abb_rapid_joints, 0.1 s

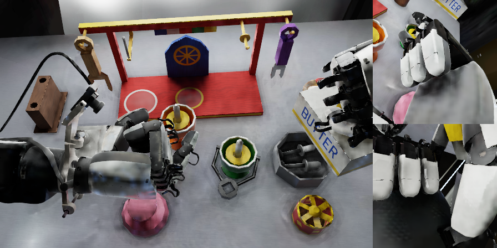R joints -14 -51 73 -113 78 -20, 401 -165 169, 0 0 -100, 34 -94 0, 18, tips 44 95 67, 46 50 72, 27 74 5, 40 74 -9, 51 73 -27. L joints 54 -77 91 64 -73 119, 445 70 86, 65 -39 -65, -51 -86 1, 70, tips 31 -121 73, 34 -26 75, 12 -75 5, 24 -76 -10, 38 -78 -26. Camera 168 25 491, 56 3 -82, -2 -100 -5
T_ROB_R: MoveAbsJ [-13.7,-50.8,72.9,-113.4,78.0,-19.9], vmax, fine, tool0;
T_ROB_R: g_MoveTo 18.0;
T_ROB_R: Set_thumb [43.9,95.2,66.8];
T_ROB_R: Set_index [45.5,50.2,72.3];
T_ROB_R: Set_middle [26.9,74.4,4.6];
T_ROB_R: Set_ring [40.2,74.3,-9.0];
T_ROB_R: Set_little [51.3,72.9,-27.1];
T_ROB_L: MoveAbsJ [54.4,-76.7,90.7,63.7,-72.8,118.7], vmax, fine, tool0;
T_ROB_L: g_MoveTo 70.2;
T_ROB_L: Set_thumb [31.2,-121.2,72.6];
T_ROB_L: Set_index [33.8,-25.5,75.4];
T_ROB_L: Set_middle [12.3,-74.6,4.9];
T_ROB_L: Set_ring [24.2,-76.5,-9.7];
T_ROB_L: Set_little [38.0,-77.5,-25.9];

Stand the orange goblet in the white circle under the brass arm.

T_ROB_R: MoveAbsJ [-13.8,-50.7,73.3,-113.4,78.7,-20.2], vmax, fine, tool0;
T_ROB_R: g_MoveTo 0.0;
T_ROB_R: Set_thumb [44.0,95.2,66.7];
T_ROB_R: Set_index [45.5,50.4,72.2];
T_ROB_L: MoveAbsJ [53.9,-78.7,93.1,63.8,-73.3,118.6], vmax, fine, tool0;
T_ROB_L: g_MoveTo 78.4;
T_ROB_L: Set_thumb [31.0,-121.6,72.6];
T_ROB_L: Set_index [33.9,-26.0,75.3];
